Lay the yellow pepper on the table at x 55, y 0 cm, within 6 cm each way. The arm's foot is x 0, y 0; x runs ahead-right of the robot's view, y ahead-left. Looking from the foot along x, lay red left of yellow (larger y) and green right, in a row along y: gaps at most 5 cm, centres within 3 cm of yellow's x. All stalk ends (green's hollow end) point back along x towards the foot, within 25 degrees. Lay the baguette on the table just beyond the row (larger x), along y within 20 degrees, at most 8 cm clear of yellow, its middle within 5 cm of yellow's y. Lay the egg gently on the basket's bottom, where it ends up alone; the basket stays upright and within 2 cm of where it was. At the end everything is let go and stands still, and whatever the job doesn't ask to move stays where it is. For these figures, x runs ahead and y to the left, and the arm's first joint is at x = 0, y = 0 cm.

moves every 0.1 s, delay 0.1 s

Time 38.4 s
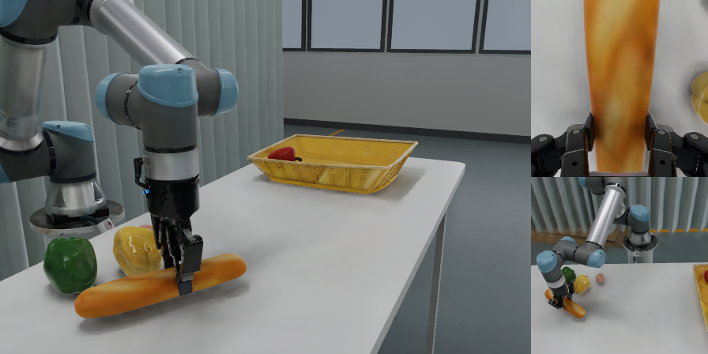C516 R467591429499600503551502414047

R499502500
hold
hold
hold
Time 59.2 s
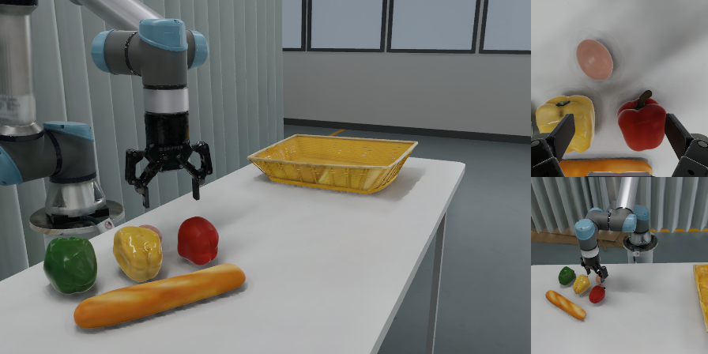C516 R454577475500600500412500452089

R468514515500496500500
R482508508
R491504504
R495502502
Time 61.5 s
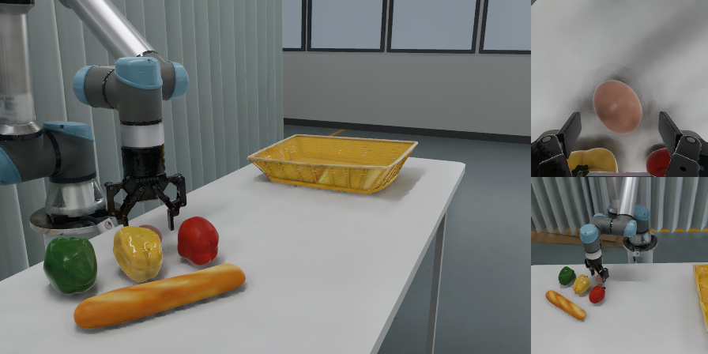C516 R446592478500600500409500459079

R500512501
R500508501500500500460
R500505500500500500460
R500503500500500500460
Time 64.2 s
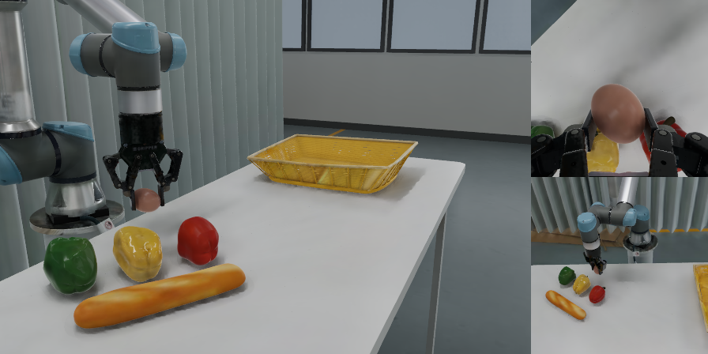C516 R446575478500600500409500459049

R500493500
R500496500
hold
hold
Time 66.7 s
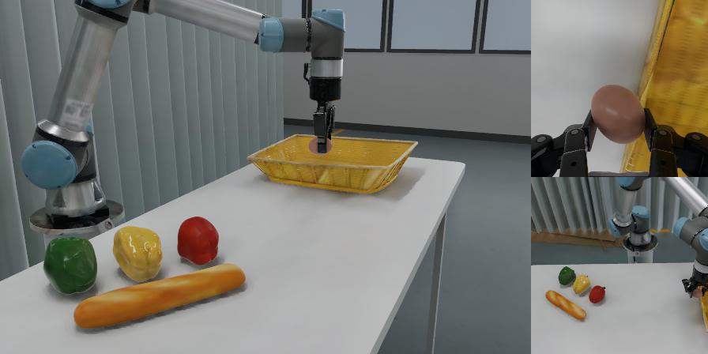C516 R540569566500600500473500404049

R530506632500477500490
R522506606500482500490
R516506601500483501490
R509505578500487501490
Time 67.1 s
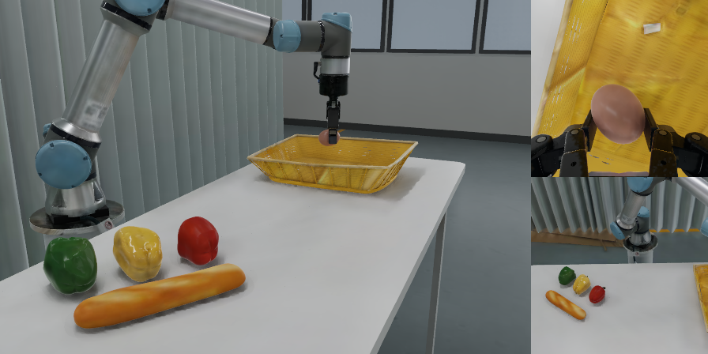C516 R547570594500600500490500401049

R505505554500491501490
R503504534500494500490
R501503518500497500490
R501503509
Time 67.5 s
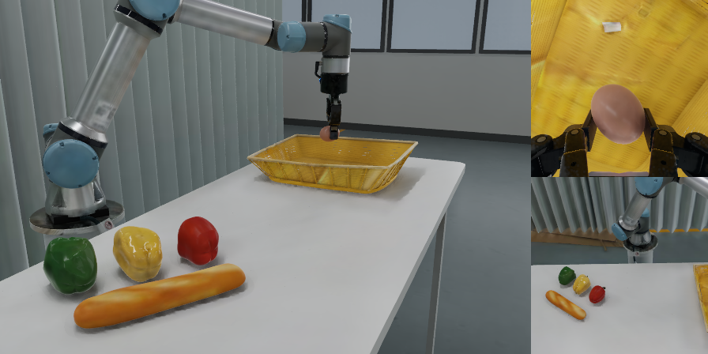C516 R549570606500600500497500400049

R501503504
R501503502
R500502501
hold
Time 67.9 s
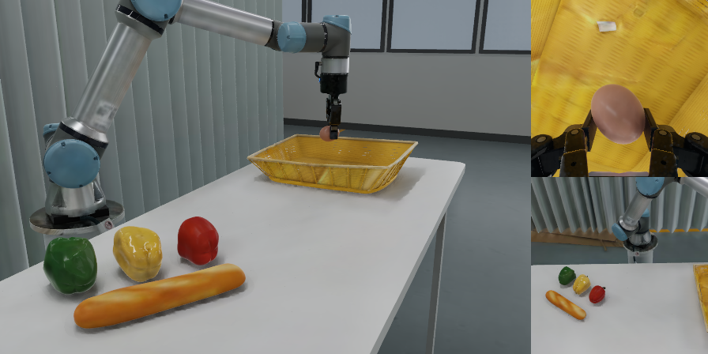C516 R549571607500600500497500400049

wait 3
R500507499
R500513499
R500518499
R500521499
R500523499
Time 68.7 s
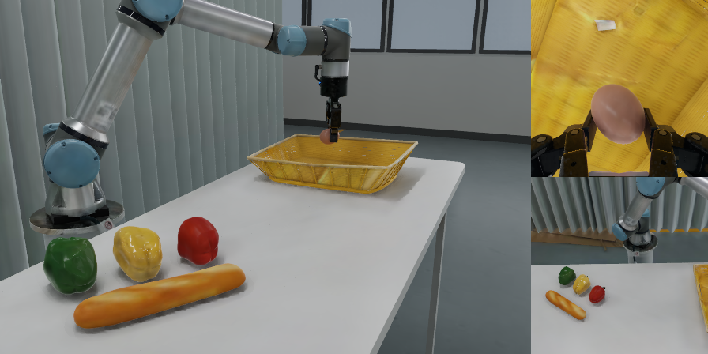C516 R549574607500600500497500400049

R500524500
R500520500
R500521500
R500521499
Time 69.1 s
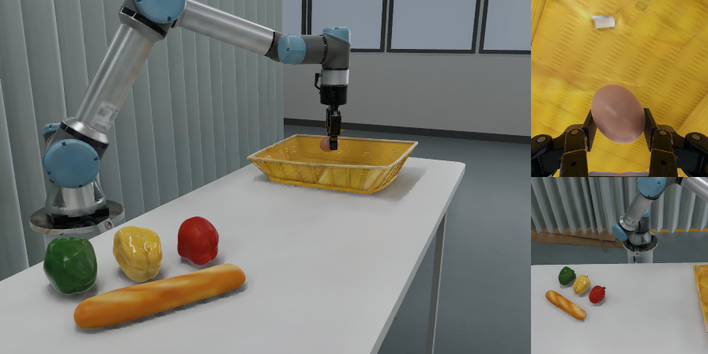C516 R549579607500600500497500400049

R500522499
R500524499
R500524499
R500525500
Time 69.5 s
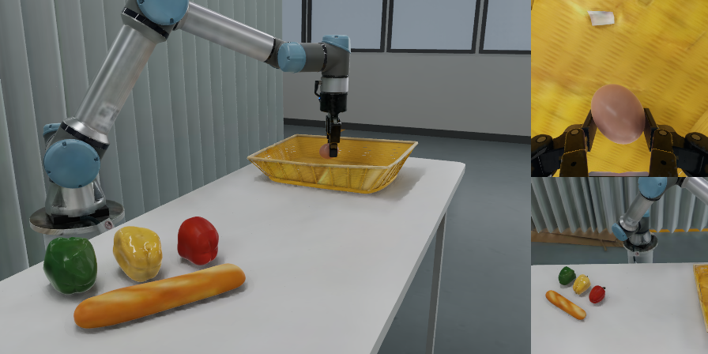C516 R549585607500600500497500400049

R500521500
R500517500
R500514499
R500511499
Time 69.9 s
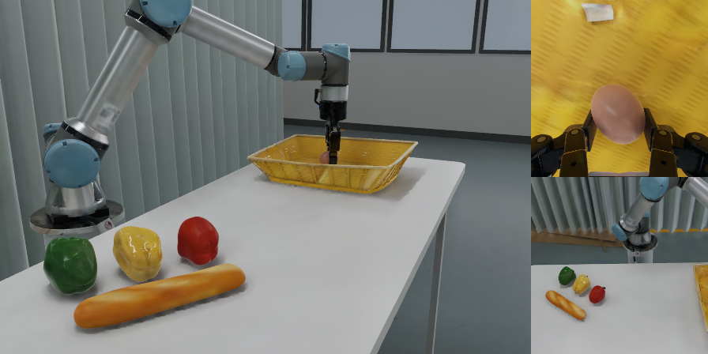C516 R549589607500600500497500400049

R500508499
R500506499
R500504500
R500503500
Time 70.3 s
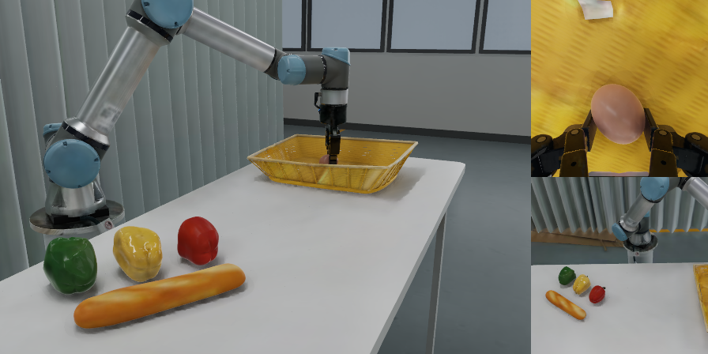C516 R549591607500600500497500400049

hold
hold
hold
R500500499500500500520
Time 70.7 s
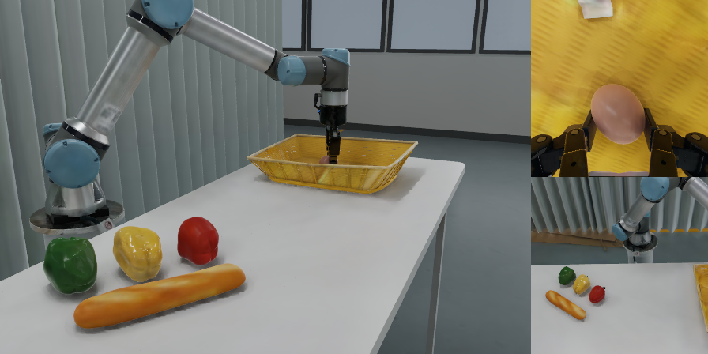C516 R549592607500600500497500400049

R500500499500500500520
R500500499500500500520
R499500499500500500520
R499483499500500500520
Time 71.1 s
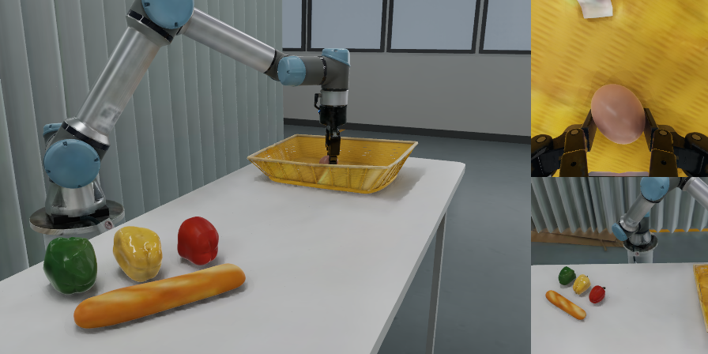C516 R549592607500600500497500400065

R500464500
R500449500500500500521
R501439500500500500521
R501436500500500500521
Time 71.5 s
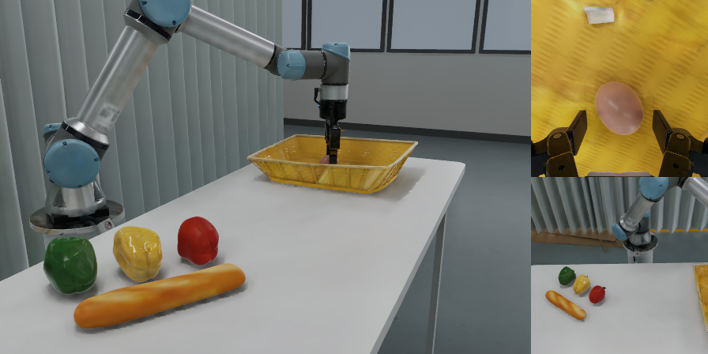C516 R548584607500600500497500400069

R501435500500500500520
R501449500500500500511
R501464500
R500478500
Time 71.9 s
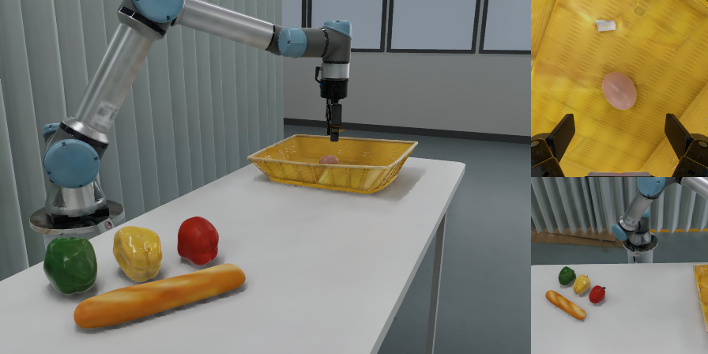C516 R549571607499600500497500400089

R500487500
R500492500
R500494500
R501497500
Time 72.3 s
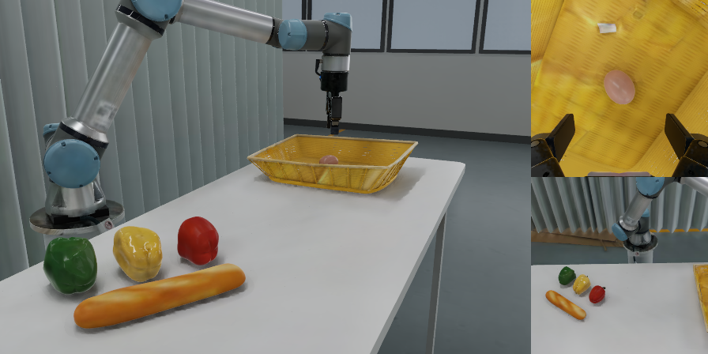C516 R549568607499600500497500400089

hold
hold
hold
R500502500
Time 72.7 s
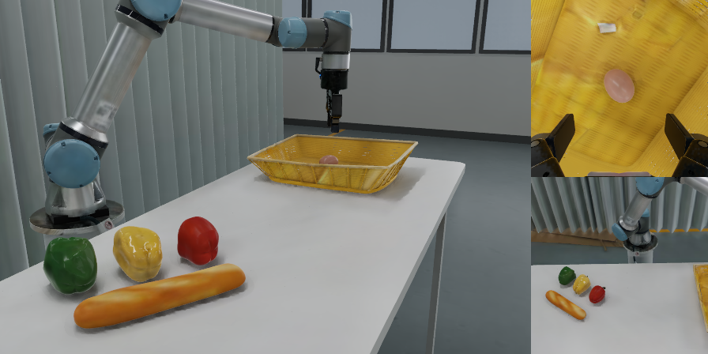C516 R549568607500600500497500400089

R500502500
R500502500
R499502500
R499502499
R499502499
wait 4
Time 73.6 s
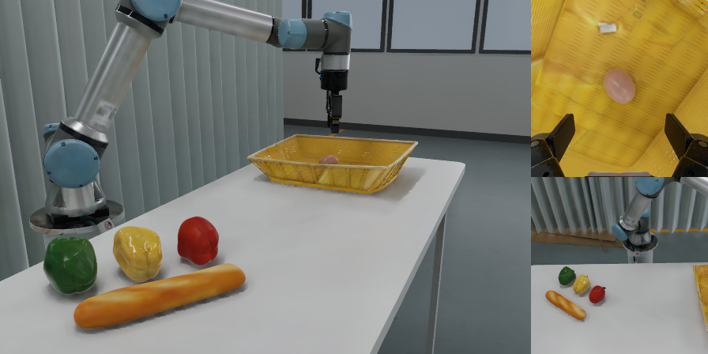C516 R549568607499600500497500400089

hold
hold
hold
hold
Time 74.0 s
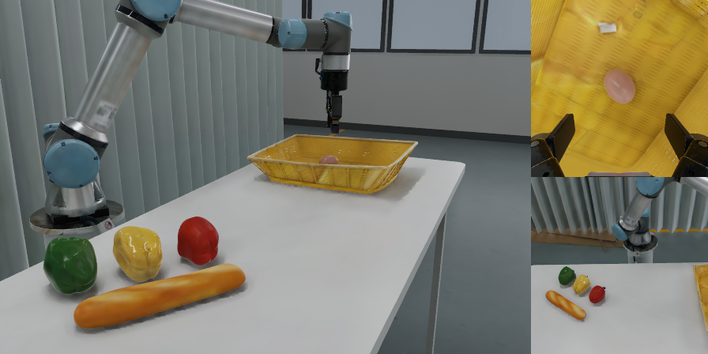C516 R549568607499600500497500400089

hold
hold
hold
hold
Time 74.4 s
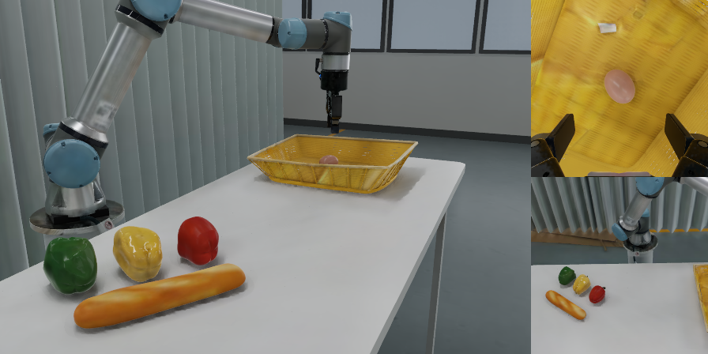C516 R549568607499600500497500400089

hold
hold
hold
hold
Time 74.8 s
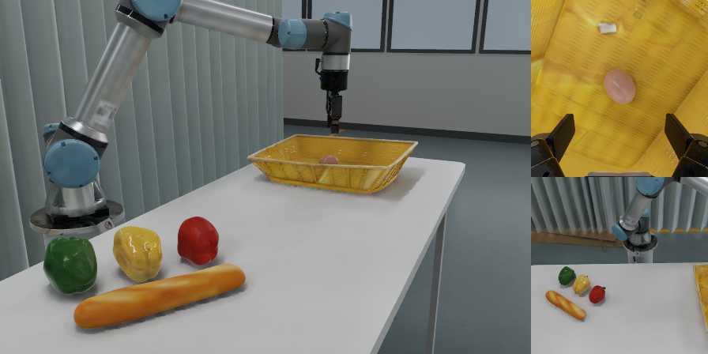C516 R549568607499600500497500400089

done
